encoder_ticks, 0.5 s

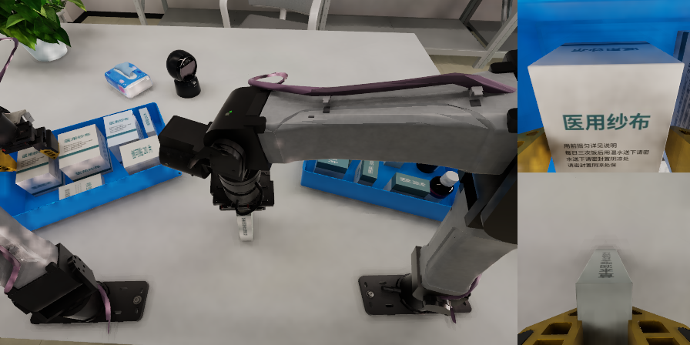R joints 71 105 87 -67 14 70, 154 18 116, 25 0 -97, 0 -100 0, 21. L joints 36 112 86 -63 0 11, 301 525 65, 2 1 -100, 42 -91 0, 73. Camera -82 -1 540, 58 -2 -82, -2 -100 1
2856,3245,3040,1283,2204,2846,21,2454,3325,3026,1334,2053,2168,73

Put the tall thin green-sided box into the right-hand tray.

2843,3230,3109,1163,2203,2838,0,2456,3310,3056,1282,2064,2170,74
